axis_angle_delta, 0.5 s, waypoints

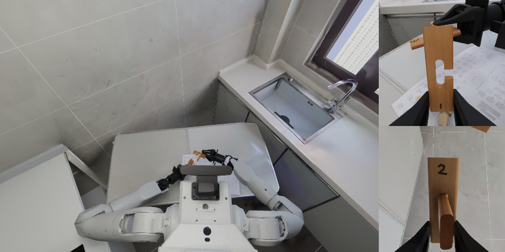R 513 -19 173, 39 92 0, 2 0 100, 27. L 410 88 156, 67 -70 -26, -73 -68 -7, 27. Camera -110 38 1445, 55 3 -83, 2 -100 -2

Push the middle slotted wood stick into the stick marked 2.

right position: 0.0 -0.1 -0.3; rotation: -0.66 0.63 0.41 0.6; gripper: 1.7
left position: 0.7 -2.8 -0.3; rotation: -0.82 -0.44 0.37 15.2; gripper: 0.0
